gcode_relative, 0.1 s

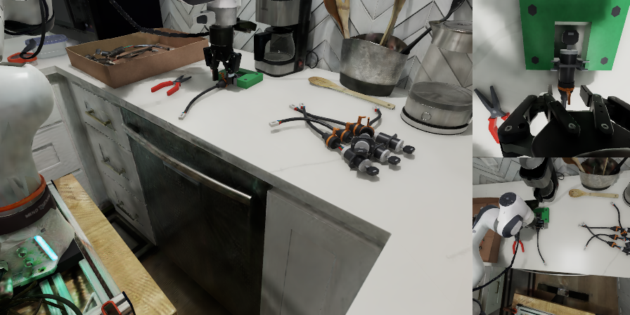R 631 135 30, -4 -1 -100, 15 -99 0, 50. Camera 37 -607 392, 54 61 -58, 75 -67 -2

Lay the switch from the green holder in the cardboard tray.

G91 G1 X0.0 Y0.0 Z0.0 A0.0 B0.0 C0.0 S50.6
